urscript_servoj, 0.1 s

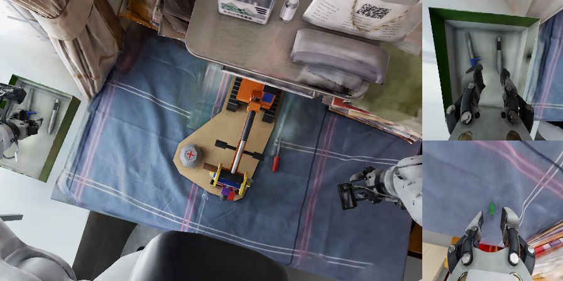R joints 22 -53 -82 -74 -69 -27 -27, 383 -391 52, -8 20 -98, 90 44 1, 37. L joints -23 -33 102 -83 -34 -15 21, 314 584 60, 48 1 -88, 3 -100 0, 35. Camera 218 8 1192, 16 4 -99, 27 -96 0
servoj([0.3876, -0.9188, -1.4272, -1.2873, -1.1956, -0.4669, -0.4790]) # right
rq_move(176) # right
servoj([-0.4007, -0.5719, 1.7886, -1.4478, -0.5939, -0.2557, 0.3619]) # left
rq_move(180) # left

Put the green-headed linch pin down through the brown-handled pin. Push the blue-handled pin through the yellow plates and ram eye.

servoj([0.3865, -0.9170, -1.4332, -1.2839, -1.1966, -0.4693, -0.4764]) # right
rq_move(175) # right
servoj([-0.3122, -0.5544, 1.7283, -1.3666, -0.6404, -0.2840, 0.3251]) # left
rq_move(178) # left
